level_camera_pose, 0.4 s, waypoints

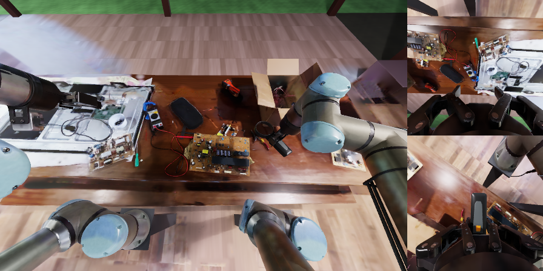R 316 554 273, 0 100 0, -84 0 -55, 43. L -387 350 302, 0 88 47, -100 1 -1, 88. Camera 775, -1 88 48, 100 1 0
R579639318500600500416500445043 L403588325500588547400501499088

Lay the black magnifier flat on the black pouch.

R557636357500600500419500442003
